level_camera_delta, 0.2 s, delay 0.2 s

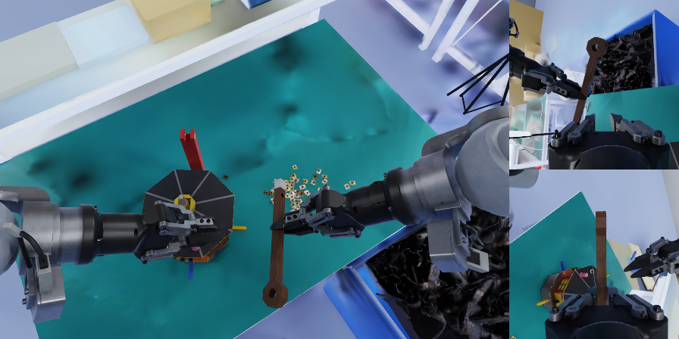R 36 508 159, -76 65 -1, -64 -76 13, 14. L -47 501 152, 82 54 19, -46 82 -34, 22. Camera 906, 0 89 45, 100 0 0

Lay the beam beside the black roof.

R500500500500500500486 L544472469521526531499
